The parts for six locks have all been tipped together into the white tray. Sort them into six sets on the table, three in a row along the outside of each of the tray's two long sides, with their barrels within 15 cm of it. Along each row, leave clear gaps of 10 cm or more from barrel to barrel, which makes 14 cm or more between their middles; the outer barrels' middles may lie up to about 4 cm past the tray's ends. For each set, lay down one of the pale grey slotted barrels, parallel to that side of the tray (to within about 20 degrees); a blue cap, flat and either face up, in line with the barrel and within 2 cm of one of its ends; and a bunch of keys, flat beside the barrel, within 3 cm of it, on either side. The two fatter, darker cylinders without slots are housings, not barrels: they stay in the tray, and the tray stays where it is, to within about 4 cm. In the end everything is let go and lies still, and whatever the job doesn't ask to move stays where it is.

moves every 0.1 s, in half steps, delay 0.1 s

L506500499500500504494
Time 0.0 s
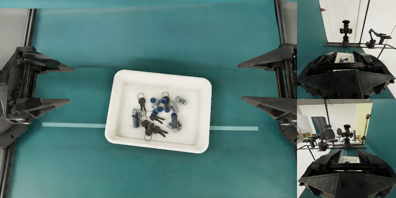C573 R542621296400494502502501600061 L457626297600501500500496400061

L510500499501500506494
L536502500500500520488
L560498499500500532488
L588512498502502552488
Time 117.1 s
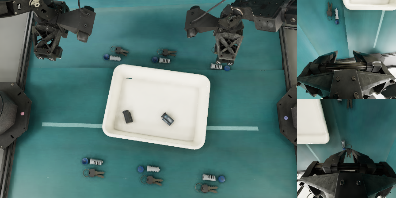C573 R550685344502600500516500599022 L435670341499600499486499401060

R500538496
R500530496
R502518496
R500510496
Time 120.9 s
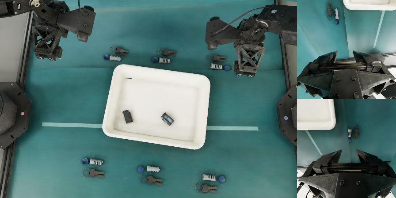C573 R566677330501600500515500599060 L435670341499600499486499401060

R581446416
R557474439500502498500
R528492466
R510498485
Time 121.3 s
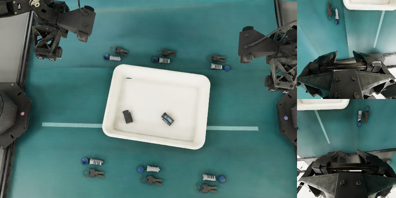C573 R577670319500600500516500599060 L435670341499600499486499401060

R502502496
hold
R500504498
R498502498
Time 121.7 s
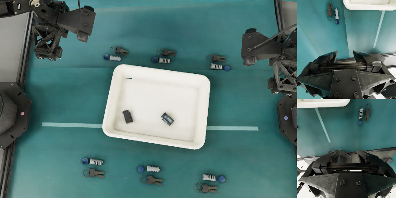C573 R577670318501600501516499599060 L435670341499600499486499401060

hold
hold
hold
hold
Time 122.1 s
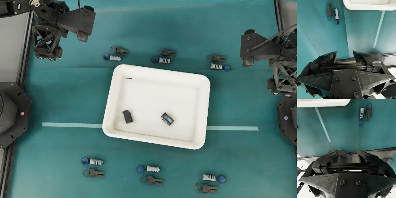C573 R577670318502600500516500599060 L435670341499600499486499401060

hold
hold
hold
hold
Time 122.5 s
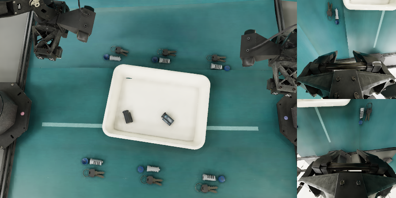C573 R577670318502600500516500599060 L435670341499600499486499401060

hold
hold
hold
hold
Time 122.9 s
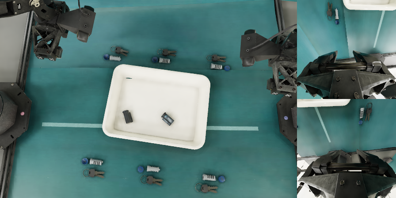C573 R577670318502600500516500599060 L435670341499600499486499401060

hold
hold
hold
hold
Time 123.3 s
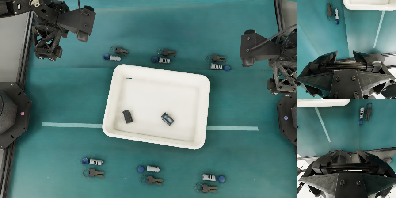C573 R577670318502600500516500599060 L435670341499600499486499401060

done
